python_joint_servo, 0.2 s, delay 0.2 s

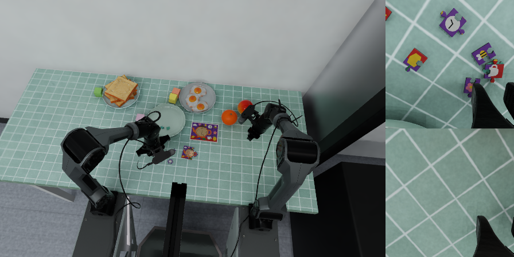R joints -1 105 -62 9 46 -60, 343 -279 38, 9 12 -99, 81 -59 0, 29. L joints -37 97 -49 1 46 106, 213 139 30, 0 0 -100, -59 81 0, 24. Camera -153 -37 979, 46 3 -89, 9 -100 2
right.servo_j([-0.011, 1.841, -1.077, 0.149, 0.807, -1.051])
right.gripper.move(0.029)
left.servo_j([-0.651, 1.688, -0.847, 0.009, 0.807, 1.853])
left.gripper.move(0.024)

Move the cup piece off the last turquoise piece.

right.gripper.move(0.030)
left.servo_j([-0.656, 1.699, -0.840, 0.013, 0.795, 1.846])
